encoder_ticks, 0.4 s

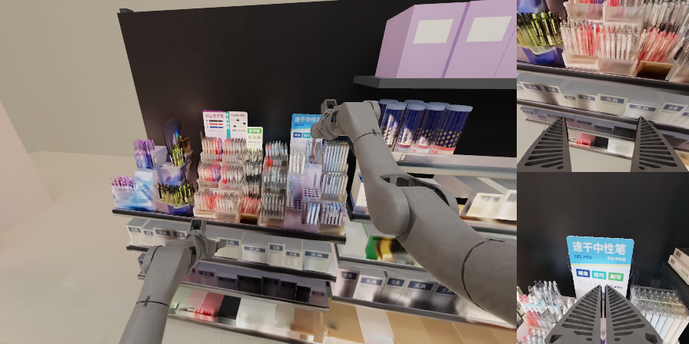R joints -11 -1 0 -63 0 -54 0, 799 -235 426, 93 0 -38, 0 -100 0, 5. L joints 67 0 0 -103 1 55 0, 533 221 44, 77 -1 -64, -1 -100 0, 119. Base. Camera -108 23 678, 90 -1 -44, -1 -100 -1
1925,2041,2047,1333,2051,1431,2052,5,2808,2043,2053,880,2055,2679,2043,119,0,0,2048

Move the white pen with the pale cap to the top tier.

1873,2039,2048,1287,2052,1454,2053,1,2808,2043,2053,880,2055,2679,2043,119,0,0,2048
